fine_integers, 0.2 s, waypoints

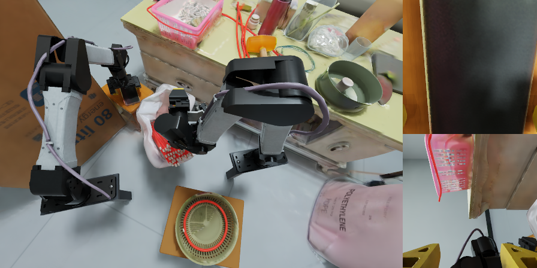R 253 -43 385, 99 -15 -7, -8 -1 -100, 44. L 512 206 141, 17 8 -98, 22 -97 -4, 91. Camera -88 -4 839, 37 -17 -91, -21 -97 10
25303,-4275,38510,-12035,13668,-12953,4395,51154,20576,14113,-30517,-3338,-2771,9107

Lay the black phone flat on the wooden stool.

25305,-4283,38493,-12053,13663,-12968,4446,51316,19318,21740,-30685,-3420,-3595,9160
